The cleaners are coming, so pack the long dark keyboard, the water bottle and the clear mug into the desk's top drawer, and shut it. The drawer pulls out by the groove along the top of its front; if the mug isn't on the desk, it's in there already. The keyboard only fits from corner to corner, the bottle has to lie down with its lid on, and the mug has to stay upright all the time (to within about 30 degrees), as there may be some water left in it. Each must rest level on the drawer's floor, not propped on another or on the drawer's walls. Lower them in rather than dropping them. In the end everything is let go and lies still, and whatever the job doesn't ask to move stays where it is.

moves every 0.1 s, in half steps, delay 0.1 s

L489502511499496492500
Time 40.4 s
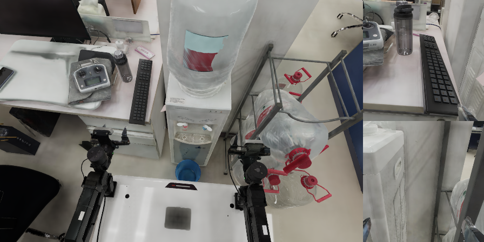C563 R573700341507508599600498493088 L424705354513513598599499487088

L480504524497494484500
L471500537498490476500
L468494545500490470500
L460490551501488464500
L458486556503488462500
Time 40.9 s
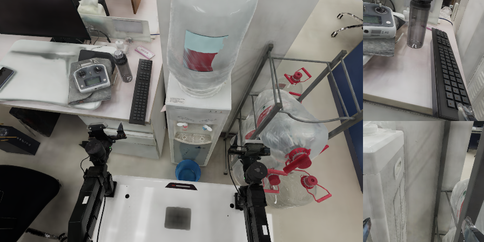C563 R573700341507508599600498493088 L417710361506520598599483498088

L456484554505488461500
L454490550505488459500
L453500544505490459500
L451506540505492459500
L451510534505494459500
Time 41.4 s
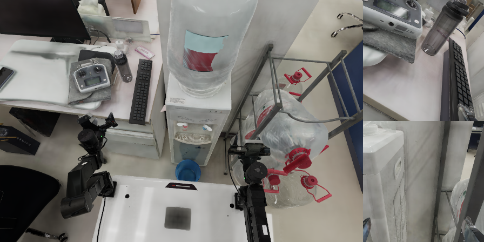C563 R573700341507508599600498493088 L404714371500523597588453511088

L452512530504496457500
L452516526504496457500
L452520524504496457500
L452520524503496460500
L452522524503498460500
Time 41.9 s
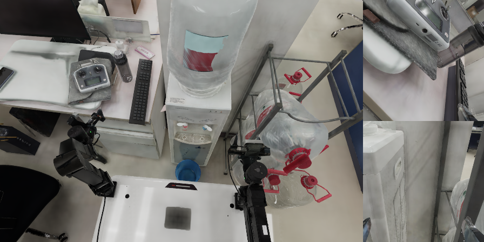C563 R573700341507508599600498493088 L392722377500524597566427518088

L452524522503498460500
L453528520502498458500
L455532520504498457500
L457536518504500457500
L461536513507500459500
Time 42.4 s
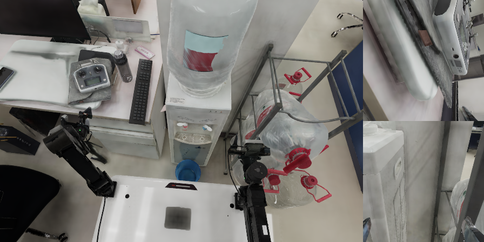C563 R573700341507508599600498493088 L380731382503523597538410520088

L467530511507500465500
L477522508508502473500
L482516505506502479500
L486514505504502482500
L488512503505502484500
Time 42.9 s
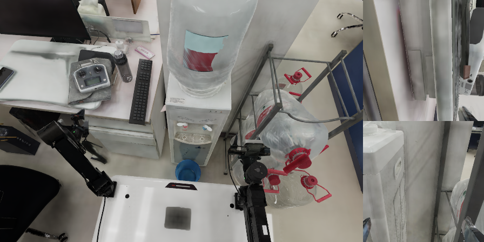C563 R573700341507508599600498493088 L373739385506518598515403517088

L490510503505502488500
L494506500503502492500
L496506500503502492500
L494508500503502492500
L494508500503502490500
